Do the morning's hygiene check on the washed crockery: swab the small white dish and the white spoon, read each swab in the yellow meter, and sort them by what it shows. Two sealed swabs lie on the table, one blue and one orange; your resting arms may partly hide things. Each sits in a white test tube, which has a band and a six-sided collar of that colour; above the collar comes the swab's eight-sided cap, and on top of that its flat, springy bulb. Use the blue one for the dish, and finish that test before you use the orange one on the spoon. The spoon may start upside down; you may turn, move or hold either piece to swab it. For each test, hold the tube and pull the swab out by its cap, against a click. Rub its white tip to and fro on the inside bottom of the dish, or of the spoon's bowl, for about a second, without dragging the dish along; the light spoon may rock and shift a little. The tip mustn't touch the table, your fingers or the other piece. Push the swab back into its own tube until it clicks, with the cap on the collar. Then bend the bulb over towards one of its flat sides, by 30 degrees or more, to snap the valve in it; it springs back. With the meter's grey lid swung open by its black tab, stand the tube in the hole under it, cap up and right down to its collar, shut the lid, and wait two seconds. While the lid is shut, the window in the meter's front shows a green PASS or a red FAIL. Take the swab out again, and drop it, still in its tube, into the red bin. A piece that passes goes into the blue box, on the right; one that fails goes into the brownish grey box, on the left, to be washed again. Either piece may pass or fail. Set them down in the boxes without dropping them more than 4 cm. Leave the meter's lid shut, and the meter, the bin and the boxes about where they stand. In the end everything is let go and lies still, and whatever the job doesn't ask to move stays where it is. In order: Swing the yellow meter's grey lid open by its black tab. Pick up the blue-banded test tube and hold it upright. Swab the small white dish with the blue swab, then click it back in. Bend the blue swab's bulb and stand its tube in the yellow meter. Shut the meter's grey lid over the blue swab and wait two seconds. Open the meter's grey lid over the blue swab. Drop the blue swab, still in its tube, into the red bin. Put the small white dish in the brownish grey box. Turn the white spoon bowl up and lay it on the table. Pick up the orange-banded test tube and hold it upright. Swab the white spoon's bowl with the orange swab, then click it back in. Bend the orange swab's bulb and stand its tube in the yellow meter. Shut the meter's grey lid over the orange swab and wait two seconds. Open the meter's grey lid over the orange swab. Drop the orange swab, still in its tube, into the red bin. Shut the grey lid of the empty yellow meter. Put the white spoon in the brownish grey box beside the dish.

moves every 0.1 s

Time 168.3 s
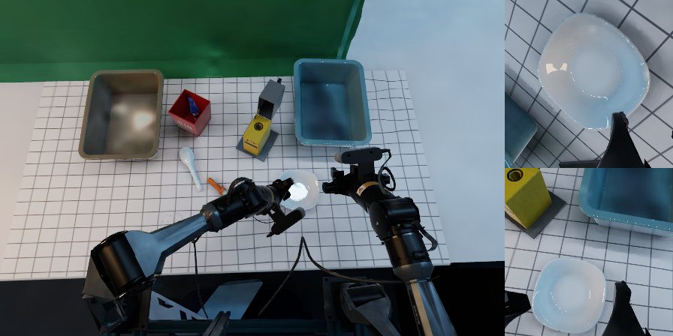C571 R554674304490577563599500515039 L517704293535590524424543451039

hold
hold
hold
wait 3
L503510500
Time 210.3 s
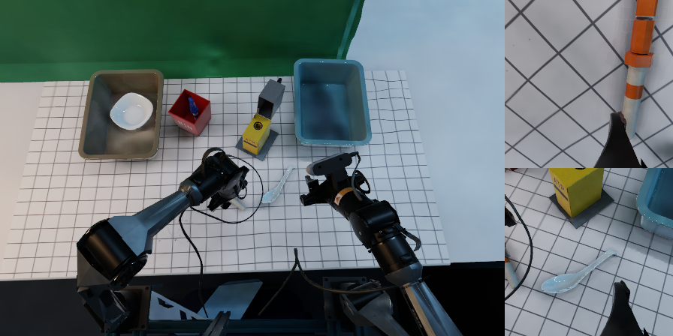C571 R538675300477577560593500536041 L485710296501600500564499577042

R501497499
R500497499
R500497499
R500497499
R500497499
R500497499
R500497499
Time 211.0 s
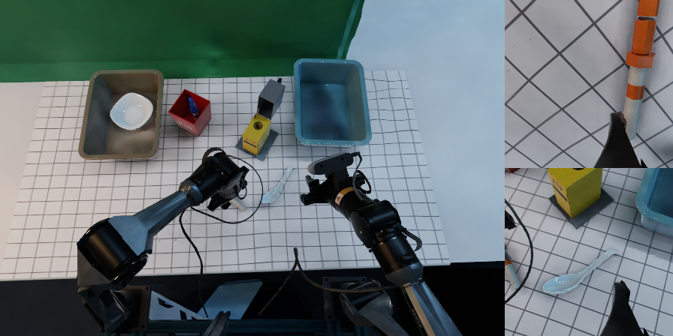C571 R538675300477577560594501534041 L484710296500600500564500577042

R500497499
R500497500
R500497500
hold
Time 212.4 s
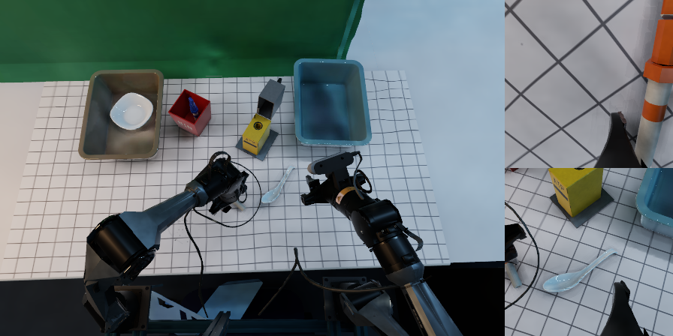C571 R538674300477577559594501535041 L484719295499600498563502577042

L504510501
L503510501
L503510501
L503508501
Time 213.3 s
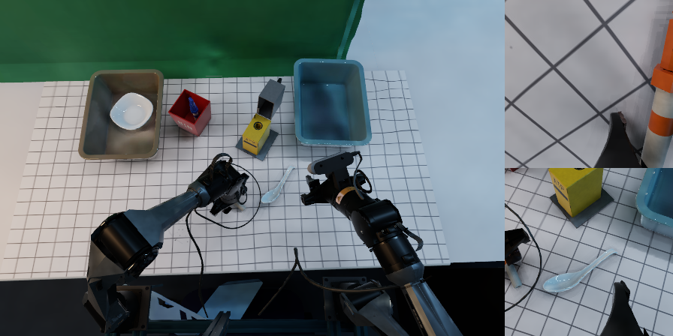C571 R538674300477577559594501535041 L484723295499600498564502577042

L503501501
L503501501
hold
hold
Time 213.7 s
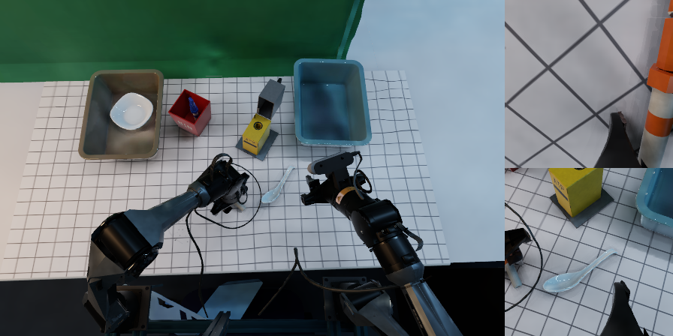C571 R538674300477577559594501535041 L485723295500600499564501577042

hold
L501500500500501500460
L500500500500501500460
L500500500500500500473
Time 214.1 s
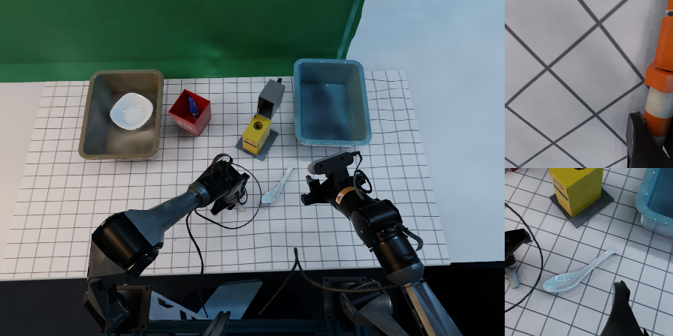C571 R538674300477577559594501535041 L485723295500600499564501577016

L500500500500500500485
L500500500500500500485
L500500500500500500485
R492498499500496501500
R484496498500493503500
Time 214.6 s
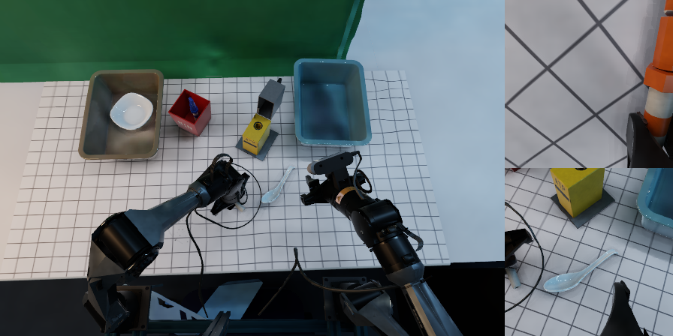C571 R537673300476577559593501537041 L485723295500600499564501577016

R471493496499486507500
R461491494499482509500
R469493495499485507500
R468492495499485508500 L500498500502503498490
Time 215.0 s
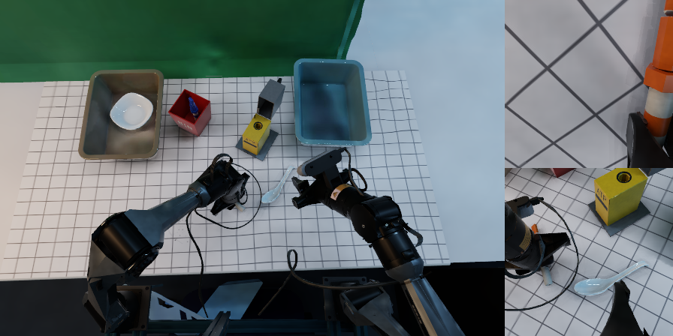C571 R528670298460574554586509551041 L485723295500600499565501576016

R463492494498482509500 L500496500504506497490
R470493494499486507500 L500496501504505497490
R467492494499485508500 L501492501507509495490
R463491493499483509500 L502488502510513493490
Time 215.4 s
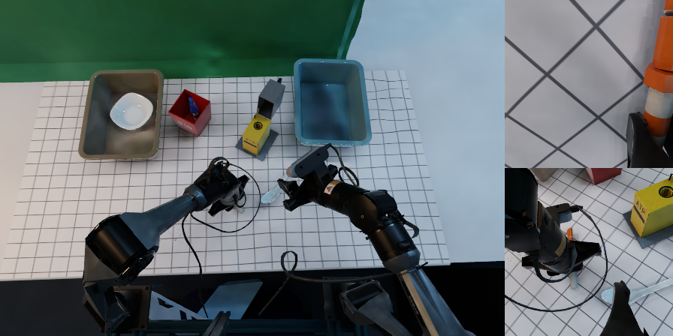C571 R518668297446571545575516564041 L484723294504600503570495571016

R469493494499485507500 L502489502509512494490
R466493493499484507500 L503487504510513494490
R462493493499483508500 L502486504512514494490
R467494494499485507500 L502487504510512494490
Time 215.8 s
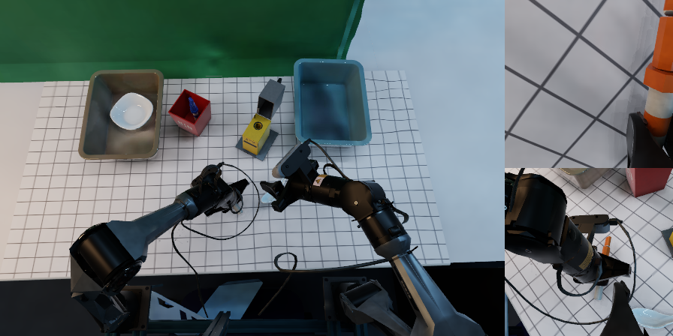C571 R507665295433566534561523576041 L485720294511599512579484560016

R469504499499490505500 L503485504512514494490
R468514504499494504500 L502484504514516493490
R477513505499497502500 L502482504516518493490
R488507505 L503481505517519492490
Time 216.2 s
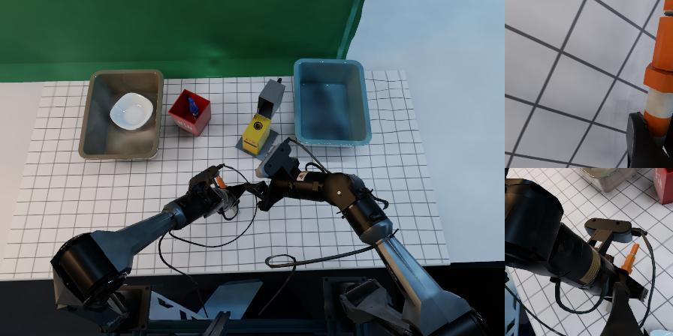C571 R499668296429565527554526580041 L484717294520596522586472542016

R495502502 L504481505518518493490
R497500501 L504481505519518493490
R497500501 L504480505520518494490
R498500501 L505479505520518494490
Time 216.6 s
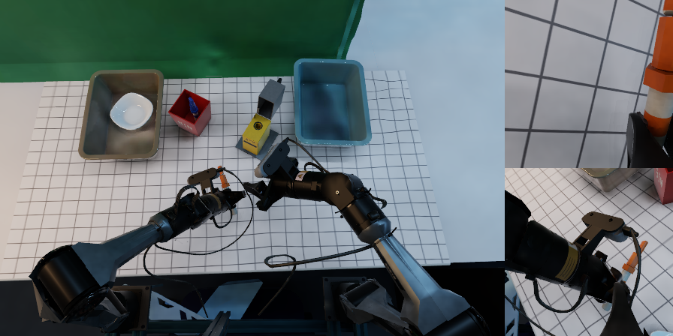C571 R498669296429565527554526580041 L484713295531589534590462519016

R498500501 L506479505520518494490
R498500501 L506479504520518494490
R498500501 L506479504521518495490
R498500501 L505478505521517495490
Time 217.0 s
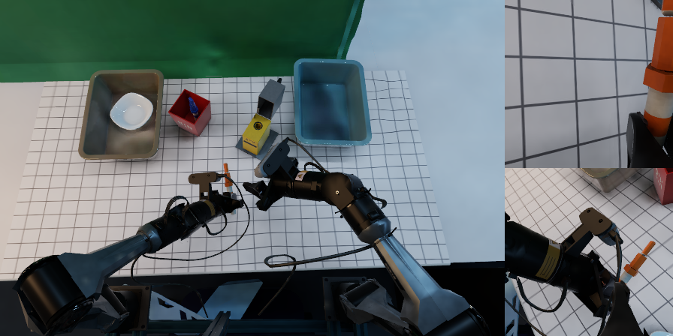C571 R498669296429564527554526580041 L486709294542580544590457492016

R498500501 L505478506522516496490
L505477506522516496490
L505477506523515496490
L505477505523514496490
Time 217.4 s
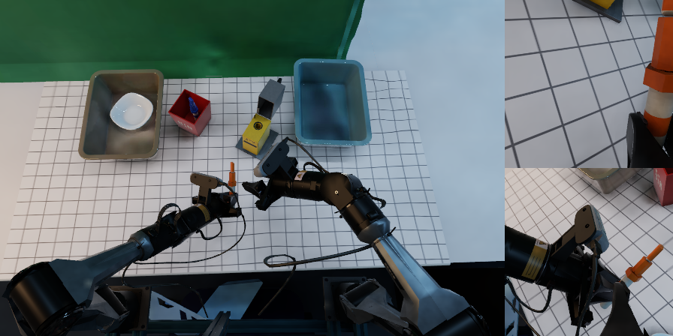C571 R498669296428564528554526580041 L487705294553568550585460465016

L504476506523513496490
L504476506523512496490
L504475506524511496490
L504475505525511497490
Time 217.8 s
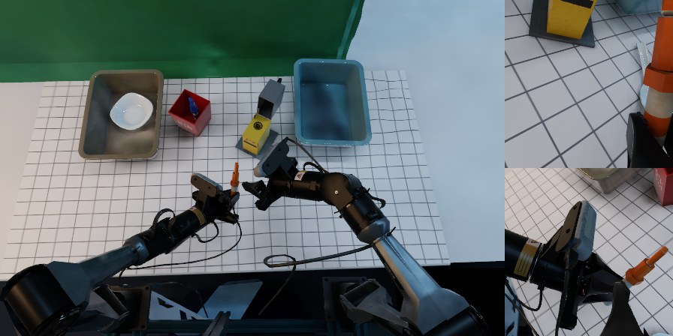C571 R498669296428564528554526580041 L488701295562555556577470444016

L503474505525511497490
L503475505524509497490
L502479505518506497490
L502482504516505498490
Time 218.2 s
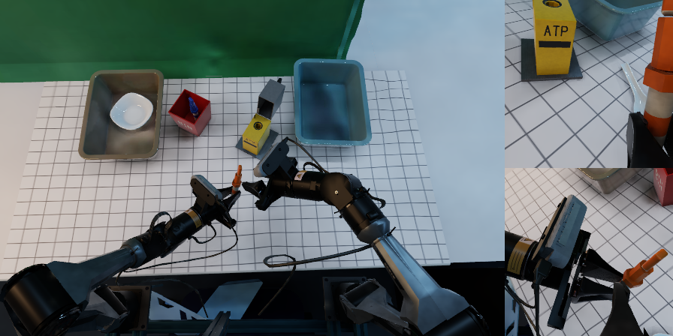C571 R498669296428564528554526580041 L489696295568542560571483431016

L502484504515505498490
L502484504516505499490
L501488503512504499490
L501488503512504499490
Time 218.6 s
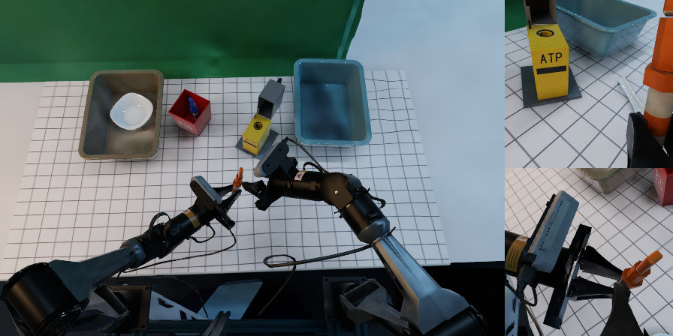C571 R498669296428564528554526580041 L490692296572534561567493426016

L501488503513504499490
L501490503511503499490
L500492502507501499490
L499495502503500498490
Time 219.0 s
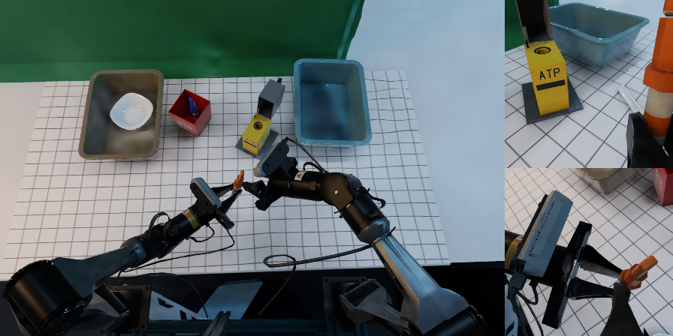C571 R498669296428564528554526580041 L490691296574529561564500423016

L499496503
L500495503
L500495503
L499495503
L499495503
L500495503
L500495503
L500495503
L500495503
L500495503
L500496502
L500496502
L500496502
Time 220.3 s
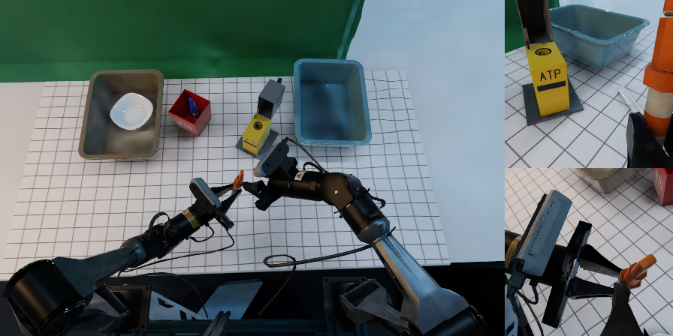C571 R498669296428564528554526580041 L490691296574528562564500423016

L500496502
L500496502
L500497502
L500497502
L499497502
L499497502
L499497502
L500498502
L500497502
R496503500500504500500 L500497501
R493506501499507499500 L500498501
R490511503498509499500 L500498502
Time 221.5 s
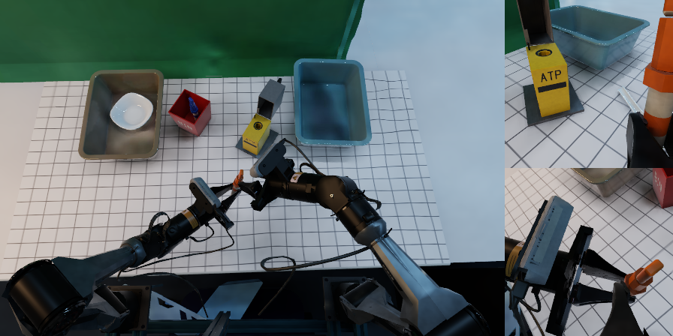C571 R495669296429564530557527578041 L490690296574527562564500423016

R490513504498509498500 L500497502
R491515505499507498500 L500497501
R493513504499506498500 L500498502
R495511504500505498500 L500498502
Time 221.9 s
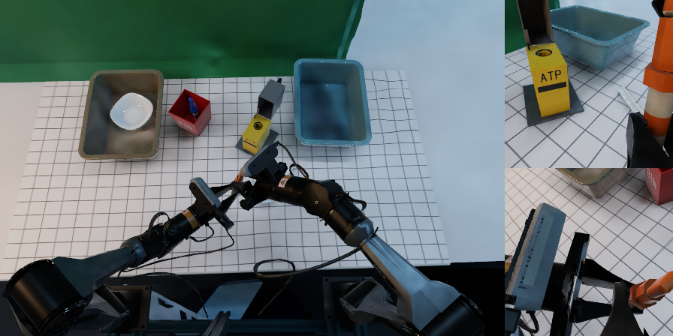C571 R492672297432565535563528572041 L490691296574527562564500423016

R496509504500503498500 L500497502
R497509504 L500497502
R497509504 L500497502
R496508504 L500497502
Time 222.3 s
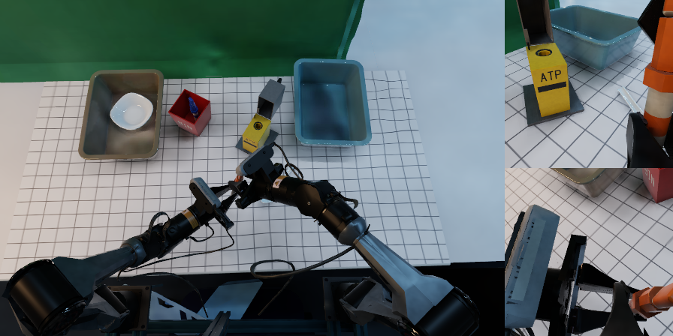C571 R490675298434566535565528570041 L490691296574527562564500423016

R497505503 L500497502
R499503502 L500497501
L500498501
L500498501
L500498501
L500498501
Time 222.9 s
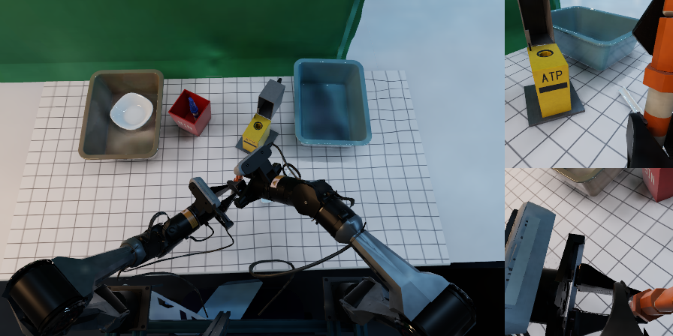C571 R489676299434566536566527570041 L490690296574527562564500423016

hold
hold
hold
L501498500
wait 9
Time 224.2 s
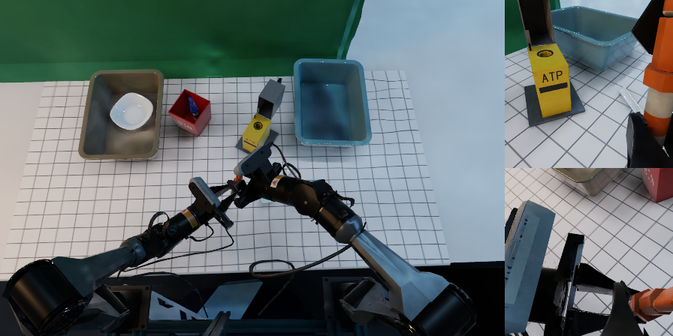C571 R489676299434566536565527571041 L490690296574527562564501423016

R500500499500500500460
R500500500500500500460
R500500500500500500474
R500500499500500500485
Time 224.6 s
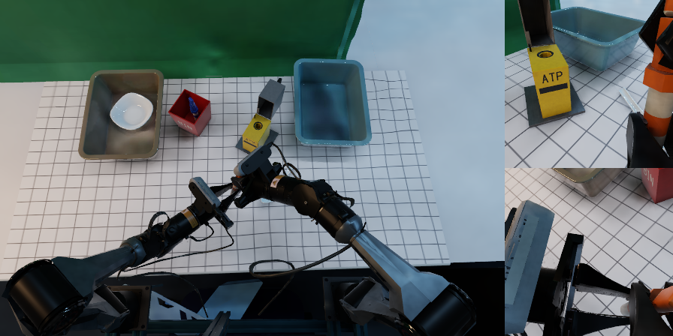C571 R489676299434566536565526571015 L490690296574527562564501423016

R500500499499500500485
R500500499499500500485
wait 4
R500496499
R501493500
R503486501
R504479502
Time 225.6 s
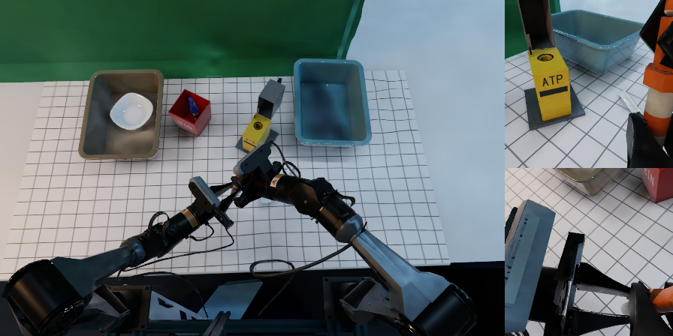C571 R490675299435567535565526571015 L490689297574525562564501423016

R507463504 L499502500
R511449506 L498506499
R516439507 L498511498498500503490
R520438506502502501490 L498511498498500504490
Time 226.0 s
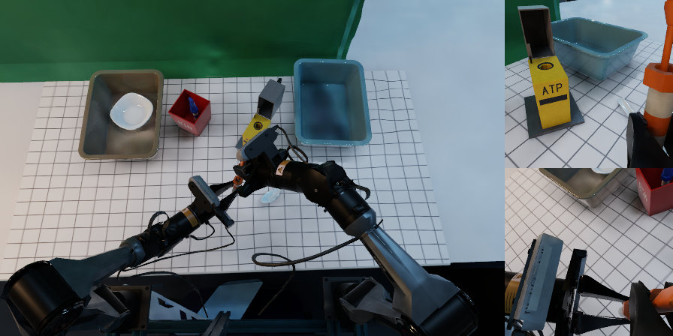C571 R492660302435567535565526571015 L491687297575523562564501423016

R524471498503504498490 L498511498498500504490
R526503491504505496490 L497511498498500503490
R528524488504506494490 L497510498498500503490
R521521492503505496490 L498509498498500503490
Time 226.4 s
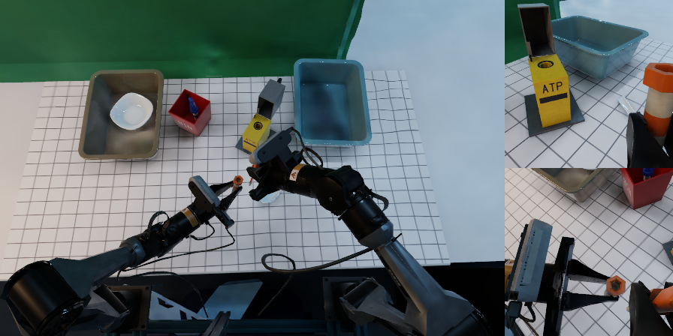C571 R500661299440570539569521569015 L491688297574524562564501423016

R520520494505506497490 L498509498498500503490
R522522493506506497490 L498509498498500503490
R525527491506507496490 L498509498498500503490
R519519493505505497490 L498509498498500503490
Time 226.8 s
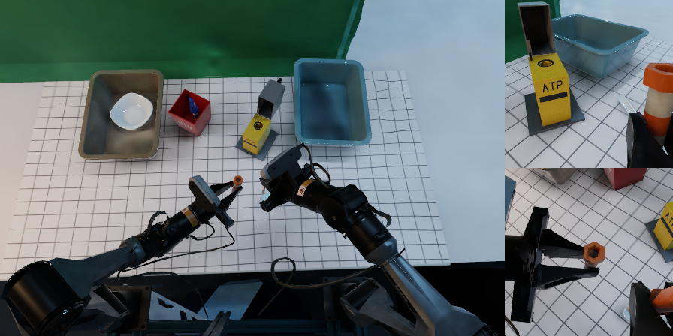C571 R508671297447572545574514566015 L491688297574524562564501423016

R519519493505505497490 L498508498
R519519493506505497490 L498508499
R519521492506506497490 L498508499
R517518494505505497490 L498507499
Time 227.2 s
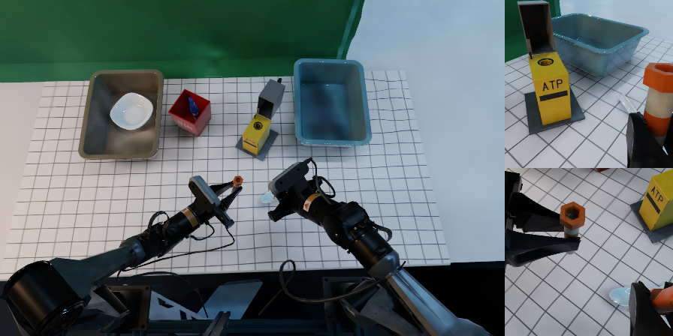C571 R514679294453573550578508562015 L490688297574525562564501423016

R512510496505504499490 L498507498
R509507497504503499490 L498507498
R508505497504502500490 L498507499
R508505497504502500490 L498507499
